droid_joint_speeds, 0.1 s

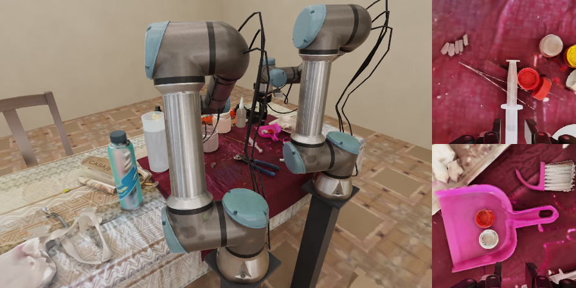R joints 60 -83 120 -127 -90 -77, 470 -369 94, 0 0 -100, -74 68 0, 30. L joints 59 -70 111 -130 -90 -34, 533 85 54, 0 -1 -100, -7 100 -1, 31. Camera -324 626 688, 66 -56 -50, -65 -76 0

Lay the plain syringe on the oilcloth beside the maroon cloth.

[0.00, 0.00, 0.00, 0.00, 0.00, 0.00, 0.66, 0.00, 0.01, 0.01, -0.02, 0.00, 0.00, 0.64]
